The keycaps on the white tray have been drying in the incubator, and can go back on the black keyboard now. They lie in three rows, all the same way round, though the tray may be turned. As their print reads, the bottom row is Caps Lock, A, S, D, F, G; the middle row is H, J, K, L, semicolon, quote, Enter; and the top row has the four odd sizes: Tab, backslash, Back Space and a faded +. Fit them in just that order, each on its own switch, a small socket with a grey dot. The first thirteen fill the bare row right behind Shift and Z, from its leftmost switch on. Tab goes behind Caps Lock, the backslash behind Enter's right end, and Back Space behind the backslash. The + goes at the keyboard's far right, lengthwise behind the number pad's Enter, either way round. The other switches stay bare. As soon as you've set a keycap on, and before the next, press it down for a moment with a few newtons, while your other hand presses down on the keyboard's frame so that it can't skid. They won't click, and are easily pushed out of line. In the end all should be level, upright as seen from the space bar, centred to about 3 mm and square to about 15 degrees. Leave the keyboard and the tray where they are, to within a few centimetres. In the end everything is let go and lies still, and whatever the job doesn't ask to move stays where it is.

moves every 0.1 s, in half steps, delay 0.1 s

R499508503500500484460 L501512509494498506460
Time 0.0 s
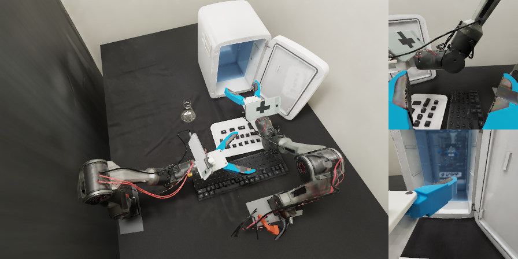C561 R546689407475500597597505525136 L547682323593499537537508407136

R499516505499500466460 L500522516487496510460
R499528510498498437460 L495540528473492518460
R498528513500494417460 L491542540465488523460
R499520510503488406460 L480540542458486524460
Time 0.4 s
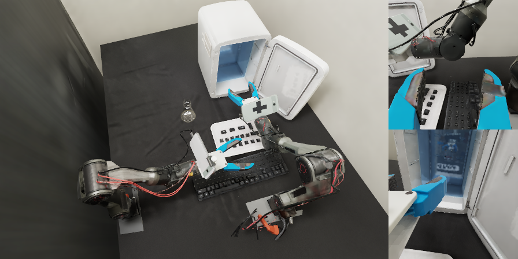C561 R546696408475511596594479527072 L547691325591514538538503408073

R499518505503486401460 L472538539456484523460
R499514498502480400473 L463538528456482523460
R499512494502476400488 L459536521456482523460
R503508489503472401500 L451532512456482523475
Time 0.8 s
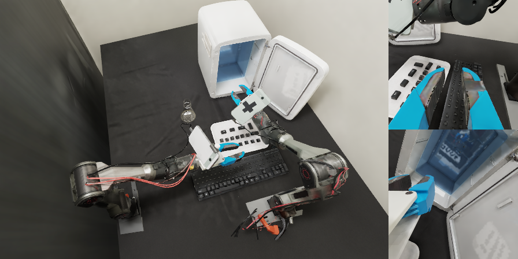C561 R545702407474526593565434537029 L541701330583539540548488413007

R504504486503468401500 L446530506453482523494
R505498481502464404500 L439526494453480523500
R503494477503460406500 L435524487452480521500
R503490473502456408500 L432528486449474520500
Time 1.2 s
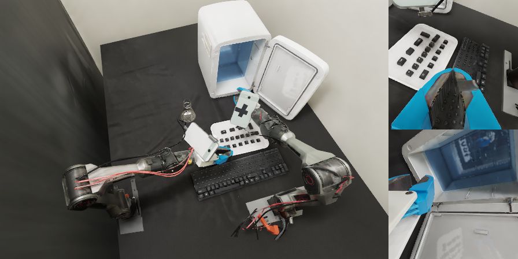C561 R547705404474542587515413546029 L531708329571560536560475424000

R501488469502450408500 L433532488449472520500
R498486464502446408500 L443538494445466516500
R495486464503442410500 L452540498444462512500
R487494461502438416500 L467544498442460508500
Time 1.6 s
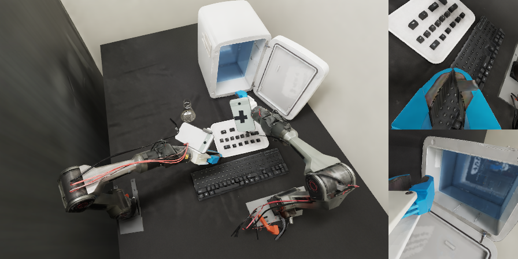C561 R547705398474556578458420543029 L521714328558577528574464443000

R480502461499434419500 L473552497440458507500
R471510459501430423500 L477550492440458505500
R464518458501428426500 L481546490440458505500
R459526457499424431500 L486538487440460505500
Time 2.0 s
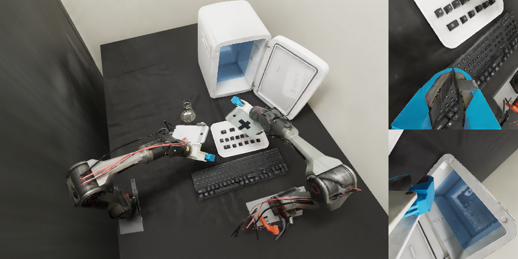C561 R543708391472569567417448519029 L516723328549586514586455475000

R459530457498422432500 L488532484440460505500
R459534454499418434500 L492526479441460502500
R458534452498418437500 L496522477440460500500
R460534447498416441500 L500514477438460501500
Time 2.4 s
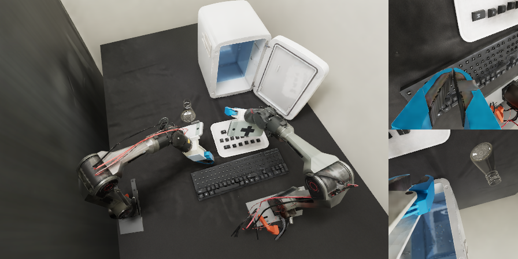C561 R537714383473581552404481479029 L514729326545589498589456509000

R461534444497414444500 L503508477438460501500
R465532439497412446500 L508500477437462499500
R467532436496410449500 L509494476436462498500
R470530432495408452500 L513484479437462495500
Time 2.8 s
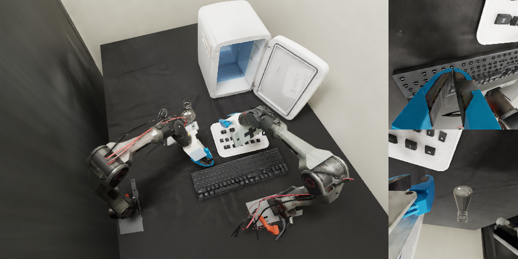C561 R531720373476590536424506435029 L514731325547586480584465542000

R473528430493408453500 L514478480435464496500
R480526426491406457500 L514476485449472495500
R484524424490406459500 L514478488463482496500
R491522420490404462500 L509482488479490496500
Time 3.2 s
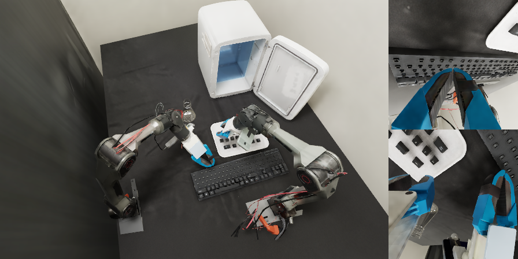C561 R527725361483596520470515406029 L515730324552578466574478564000

R494520418487404466500 L507484489486496496500
R500512436489426474500 L507486492492498498500
R502506455493446483500 L504488491494500497500
R503500477497472490500 L505488493494500497500
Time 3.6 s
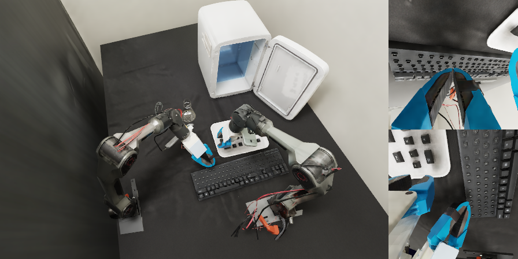C561 R526728350491599509516510402029 L515729324553577465573480566000

R501498490500486496500 L505488493495500499500
R501496497 L505490493
L504494495
R503496501 L502496496
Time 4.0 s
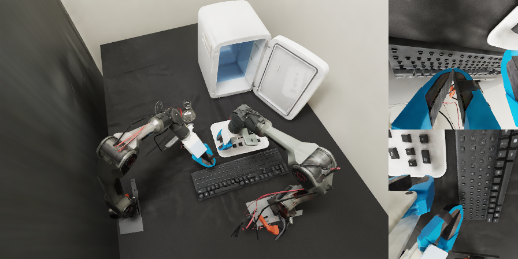C561 R526728349492599508520509403029 L516728323553576463573481566000

R503496501
hold
hold
hold
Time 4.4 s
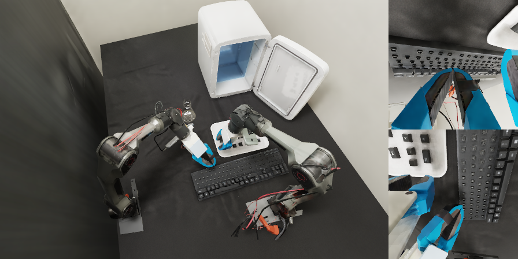C561 R525728349492599508521510403029 L516728323554576463572481566000

hold
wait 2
R517514502495500496500
R534528506492500493500
R530526504493500495500
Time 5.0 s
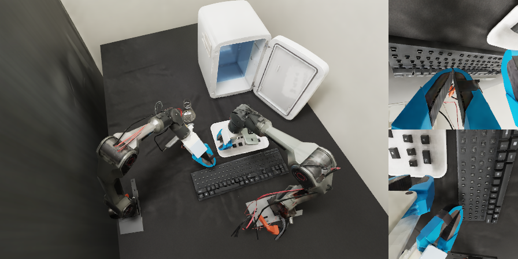C561 R527729349494600507523508403029 L516728323554576463572481566000

R534528506493500495500
R533532502492500493500
R536536498492502493500
R529530495493502495500
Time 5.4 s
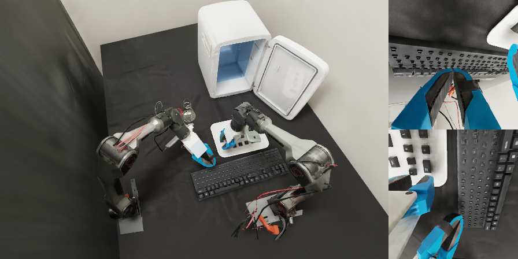C561 R531733351497600504524505403029 L516728323554576463572481566000

R522528494493502495500
R517528497494502497500
R515528498494502497500
R513526499
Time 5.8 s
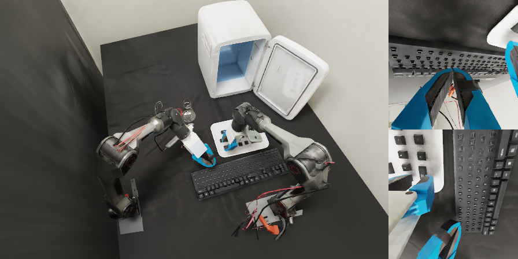C561 R534736350499600501524501403029 L516728323554576463572481566000

R511526498496502498500
R511526498496502498500
R511526498495502496500
R509520499
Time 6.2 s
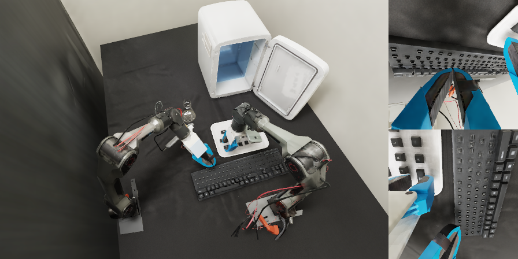C561 R534738350500600499524499403029 L516728323554576463572481566000

R509516499
R507510500
R505506501
R505506501
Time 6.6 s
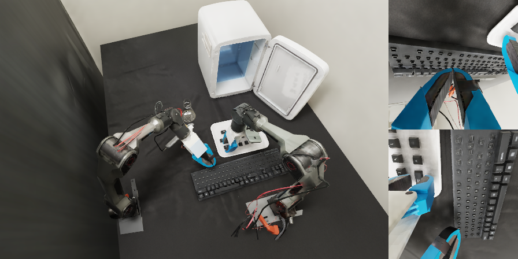C561 R535739350501600498524498403029 L516728323554576463572481566000

R505508501
R505506501
R504506500
R503504498
R502502499
hold
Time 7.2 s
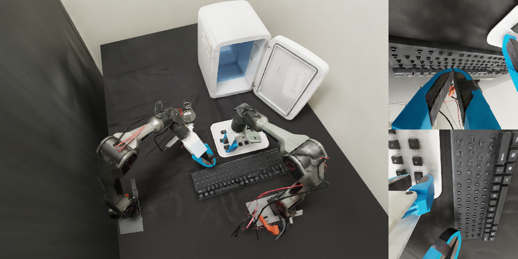C561 R535740350501600498524498403029 L516728323554576463572481566000

hold
hold
R500500500500500500480 L503502498
R500500500500500500480 L508506498
R500500500500500500491 L511508498
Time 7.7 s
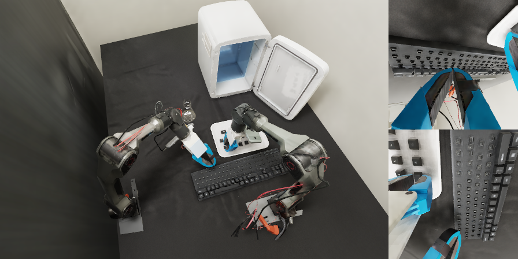C561 R535740350501600498524498403014 L516728323554576463572481566000

L515510498
R500478500504500502500 L518514499
R502456499507500508500 L520514502
R508448474508500507505 L522514506
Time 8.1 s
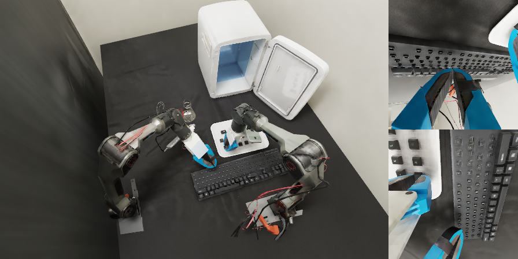C561 R535738351500600500524500403014 L517729322553576462573482566000

R517450449507498505500 L521516509
R530470404 L523516512503494498500
R541486375498496501500 L524516514503494498500
R532494356499496503500 L520516518506494499500
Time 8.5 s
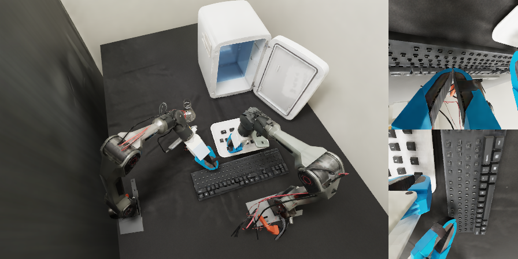C561 R540732340497600504524504403014 L519729320553575460574483565000

R520496352501496506500 L517516520506494499500
R484496357501496509500 L514514524506492499500
R457496363499498510500 L512512525506492499500
R420496387496500505500 L512512525507492500500
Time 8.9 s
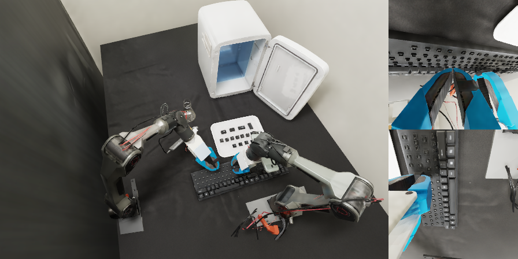C561 R539731315494600504528505404014 L520730319553575459574483565000

R397496407493500500500 L511512523507494500500
R375496441 L509510520506494499500
R359494464497498499500 L505506513
R368494480 L501504506
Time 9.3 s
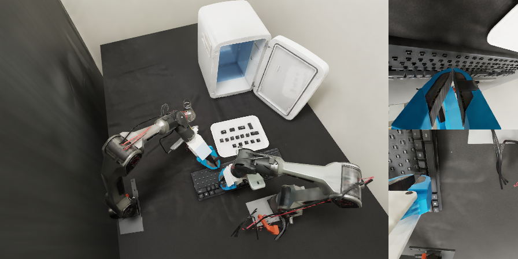C561 R521732303496600500529501404014 L521731323554576464572481567000

R381496486
R415500489 L498502497
R439504491 L498502497
R466502494
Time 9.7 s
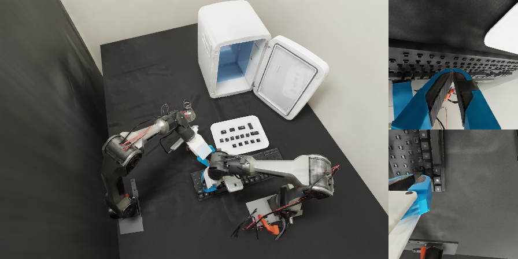C561 R506734302497600500529501404014 L521731323554576464571481567000

R480498498
R485492497
R486490499501498506500
R487490498501498506500
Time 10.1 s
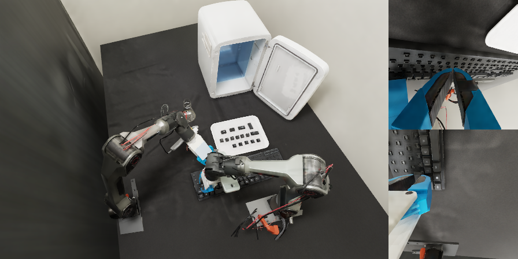C561 R505734302497600500529501404014 L521732322554576464572481567000

R487492498
R492492498
R494492497
R496494498
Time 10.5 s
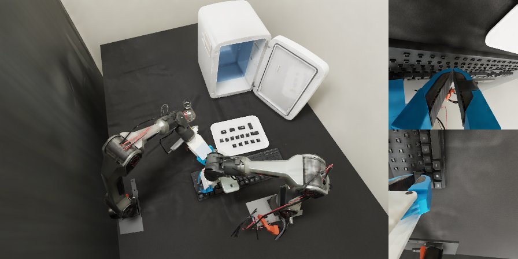C561 R504734301496600500529502404014 L521731322554576464572481567000

R497496499
hold
hold
hold
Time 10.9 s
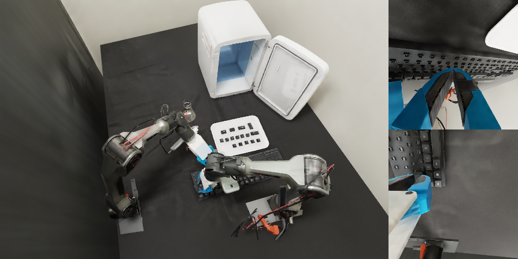C561 R504733301495600501530502404014 L521732322554576464572481567000

hold
L504506502
L506514503
L509520504
L509526504
L507528500
L504528500
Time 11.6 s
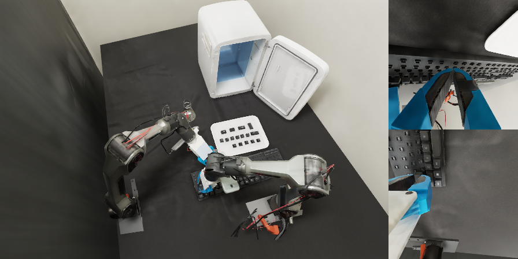C561 R504733301495600501530502404014 L522735323555576464571481567000

L503526498
L502520499
L502516499
L502514499
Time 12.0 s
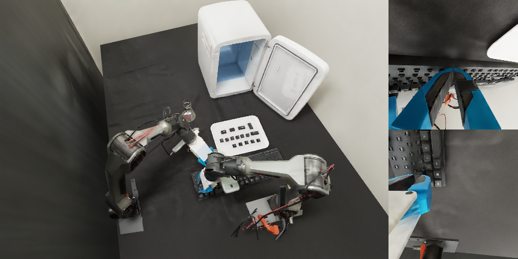C561 R504733301495600501530502404014 L523738323555575464571480567000

L501516497
L499520498
L499522498
L499522498
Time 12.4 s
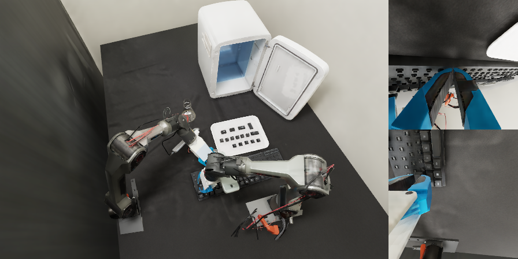C561 R504733301495600501530502404014 L523738323556575464571479567000

L497524499
L497526499
L497528499
L497530499
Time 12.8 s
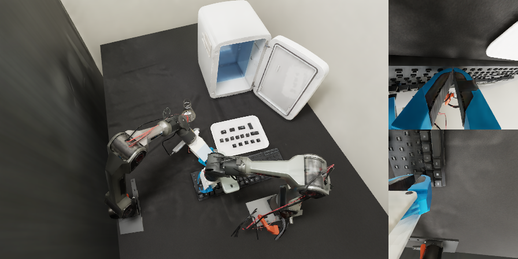C561 R504733301495600501530502404014 L523738323556575464571479567000

L495530499
L495532499
L494534497499500505500
L495534496499500505500
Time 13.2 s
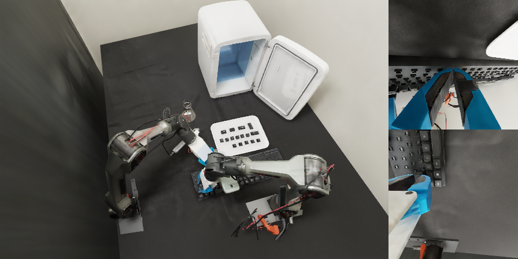C561 R504733301495600501530502404014 L524738323556574464571479567000

L495536496497500506500
L494536497497500506500
L494536497498500508500
L494538497500500507500
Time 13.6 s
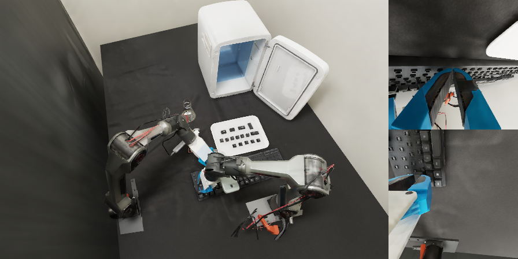C561 R504733301495600501530502404014 L524738323557574463571479567000

L494538497500500507500
R496504498 L494538497500500507500
R492508498 L494540497500500507500
R488512495 L494540497500500507500
R490514494 L494542497500500507500
R491516496500500496500 L494542497498500508500
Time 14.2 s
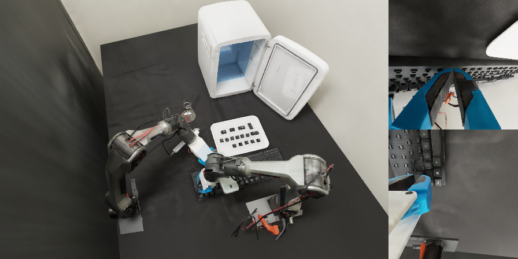C561 R502734301494600501530503405014 L524738323557574463571478567000

R491518496 L494542497498500508500
R492514498 L494542497498498508500
R493506500 L494542497498498508500
R491500501 L494542497498500508500
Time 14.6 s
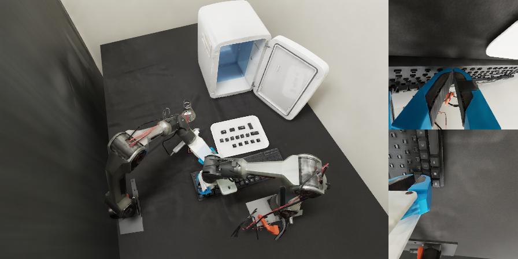C561 R502736300496600501530502405014 L524738323557574463571478567000

R491500501 L494544497498500508500
R491500501 L494542497498500508500
R493500500 L494542497500500507500
R496500500 L494542497500500507500
L494544497500500507500
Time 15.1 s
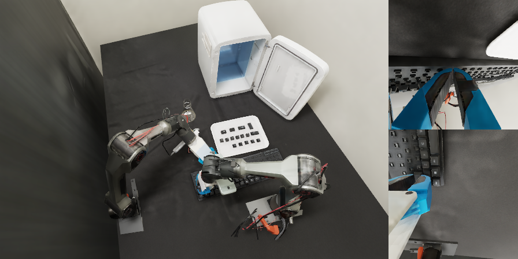C561 R502736300496600501530502405014 L524738323557574463571478566000

L494544497498498508500
L494544497498498508500
L494544497499498510500
R500500500500500500514 L492544498499498510500
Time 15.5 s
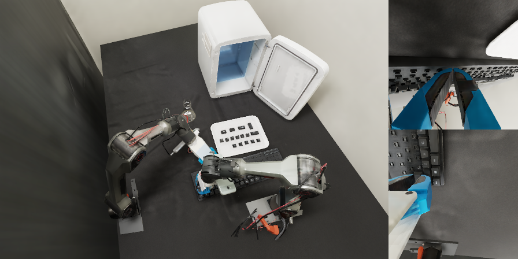C561 R502736300496600501530502405014 L524738323557573463571478567000

R500500500500500500506 L492544498499498510500
L494544497501500509500
L494544497501500509500
L494546497499500510500
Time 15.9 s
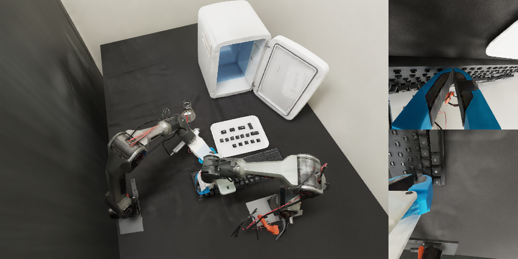C561 R501736301496600501530502405020 L524738323557573463571478567000

L494546497499498510500
L494546497499500510500
R502496499498500497500 L492546498501500509500
R502492499499500494500 L494546497501500509500
R500492500 L494546497499500510500
R505494497 L492546498499498510500
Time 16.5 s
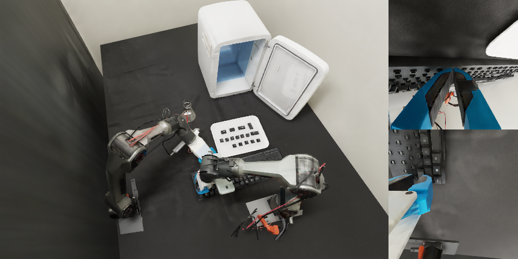C561 R500735301496600501530502405020 L524738323557573463571478567000

R506498499 L494546497499498510500
R505498497 L494546497501500509500
R503498498 L494546497501500509500
R503498498 L494546497499500510500
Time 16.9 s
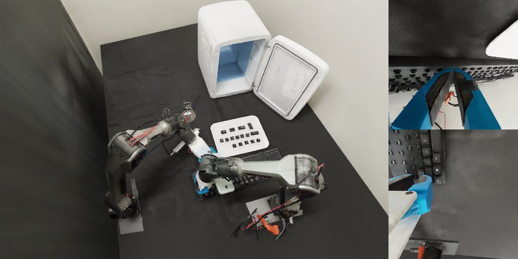C561 R501735301497600501530501405020 L524738323557573463571478567000

R503498498 L492546498499498510500
L494544497499498510500
L494544497499500510500
L492544498501500509500
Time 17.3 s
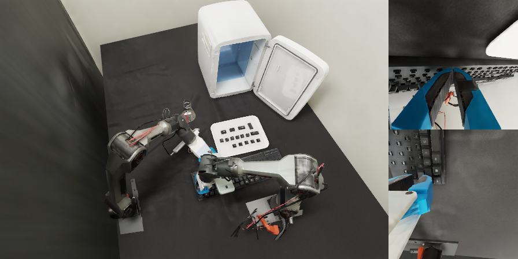C561 R501735300498600501530501405020 L524738323557573463571478567000

L494544497501500509500
R499502503506500499486 L494544497499500510500
R501502506512500497486 L494544497499498510500
R501508506511502498500 L494544497499500510500
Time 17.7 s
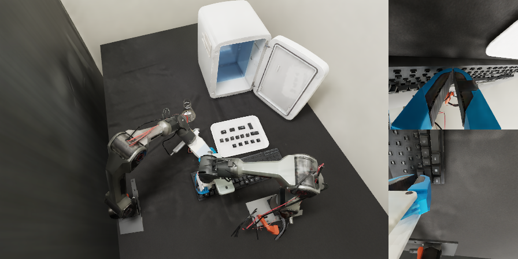C561 R501735300498600503530503405003 L524738323557573463571478567000

R502514508508502498500 L494544497501500509500
R501514506 L494544497501500509500
R503518505 L494544497499500510500
R505520504 L494544497499498510500
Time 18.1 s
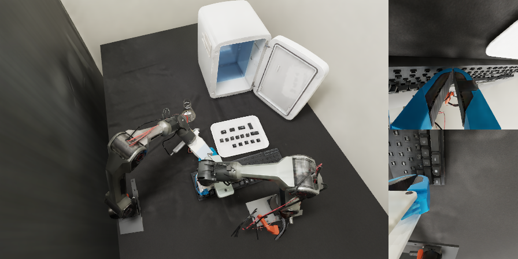C561 R501736300500600505529505405003 L524738323557573463571478567000

R505516504 L494544497501500509500
R504512502 L494544497499500510500
R502510503 L494544497499500510500
R503510505 L494544497501500509500
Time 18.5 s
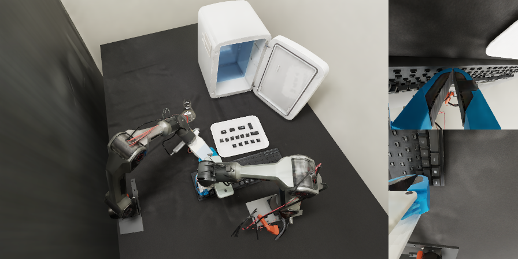C561 R501737300500600506529506405003 L524738323557573463571478567000

R503510505 L494544497501500509500
R502508503 L494544497499500510500
R504508502 L492544498499498510500
R504508502 L494544497499500510500
R502508503 L494544497501500509500
R504506502 L494544497501500509500
R503506501 L492544498499500510500
R502490499493498504526 L494544497499500510500
R500474500486498508526 L494544497499498510500
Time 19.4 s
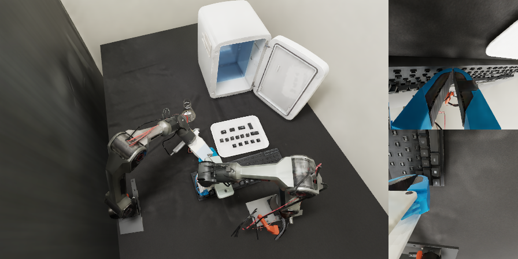C561 R501737301498600507530507405014 L524738323557573463571478567000

R528468500488498507514 L494544497501500509500
R554466497492500507500 L494544497501500509500
R597472504 L494544497499500510500
R627482512498504501500 L492544498499498510500
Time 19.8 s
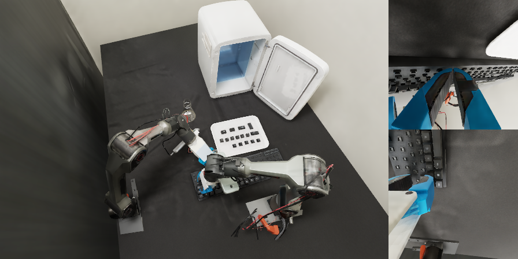C561 R508733302495600503530504405027 L524738323557573463571478567000

R642490522 L494544497501500509500
R642492529500504504500 L494544497501500509500
R630492552502502503500 L494544497499500510500
R615494574504502502500 L492542498499498510500
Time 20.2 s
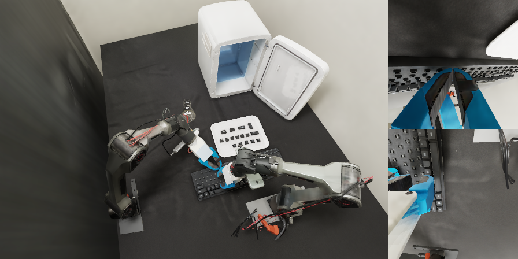C561 R532732309494600504526506404027 L524738323557573463571478567000

R580494602501500497500 L494542497499500510500
R553494619499498494500 L494542497499500510500
R522494633497498495500 L494542497501500509500
R502490642496500498500 L494542497501500509500
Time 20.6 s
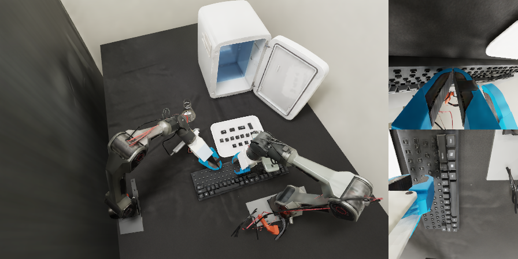C561 R544732328498600504525505403027 L524738323557573463571478567000

R492494630 L494544497501500509500
R488498615 L494544497499500510500
R491506579497500502500 L494544497501500509500
R491510556496500500500 L494544497501500509500
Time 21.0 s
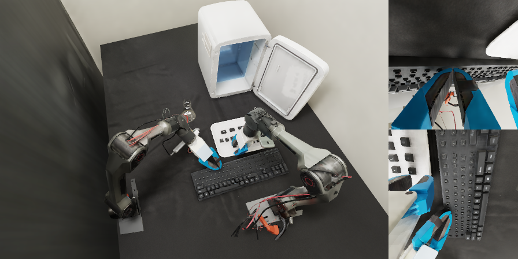C561 R544734348500600502524502403027 L524738323557573463571478567000

R491504528 L494544497501500509500
R492496514 L494544497499500510500
R492490507 L492544498499500510500
R493490504 L494544497501500509500
